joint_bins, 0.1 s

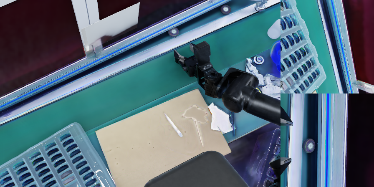R joints -3 -48 34 -100 -55 9 -31, 512 -296 37, 88 -1 -47, -1 -100 0, 59. L joints 36 7 54 -142 -2 46 -74, 248 432 175, 74 -31 -59, -38 -93 1, 107. Camera 162 58 1068, 25 -12 -96, -43 -90 0

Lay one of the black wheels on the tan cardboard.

119 134 130 141 130 129 134 150 128 128 128 128 128 128 128 255
